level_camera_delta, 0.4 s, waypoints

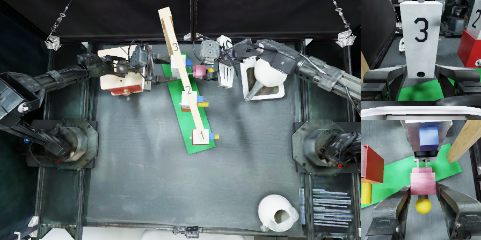R 39 691 240, -67 74 0, 2 2 100, 36. L -59 711 251, 97 23 -2, -3 0 -100, 42. Camera 851, -5 99 11, 100 5 0

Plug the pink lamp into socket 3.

R500498504500502501489 L499501500499499500490
